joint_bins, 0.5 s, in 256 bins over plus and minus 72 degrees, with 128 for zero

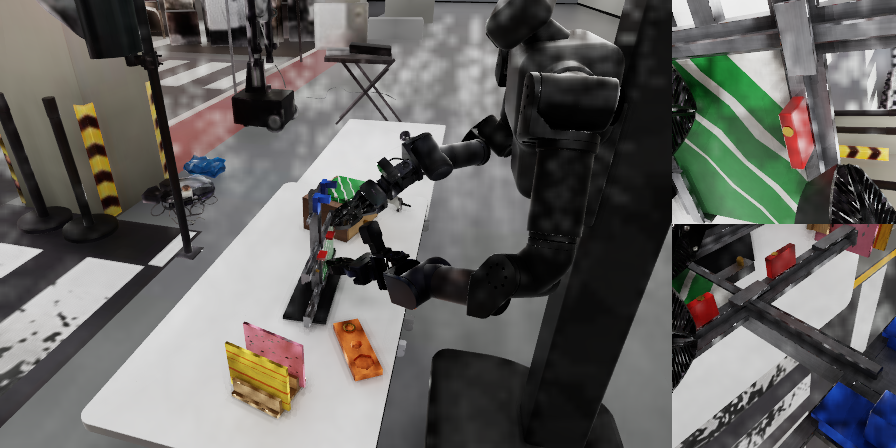R joints -3 -32 38 -118 7 29 10, 455 -22 178, 70 56 -44, 71 -55 44, 0. L joints -7 26 -50 -84 27 -5 15, 462 25 70, 83 -44 -35, -46 -89 1, 0. Camera 221 1039 797, 19 -85 -50, -98 -21 0

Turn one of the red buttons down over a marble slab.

127 131 130 139 129 119 126 0 128 128 128 128 128 128 128 0
